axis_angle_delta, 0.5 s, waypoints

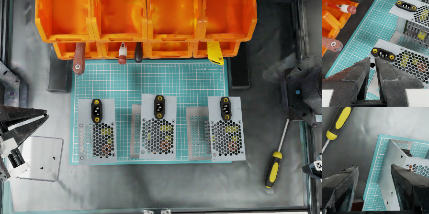R -193 -319 232, -15 34 -93, -25 90 37, 39. L -92 204 297, 43 -69 -58, -88 -47 -10, 5. Camera -161 1 806, 16 -2 -99, -2 -100 2

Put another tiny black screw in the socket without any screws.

right position: 0.0 0.0 0.0; rotation: 0.49 0.36 -0.80 0.1; gripper: 4.0
left position: 2.8 -4.4 -8.0; rotation: 0.57 -0.55 0.60 0.6; gripper: 0.2
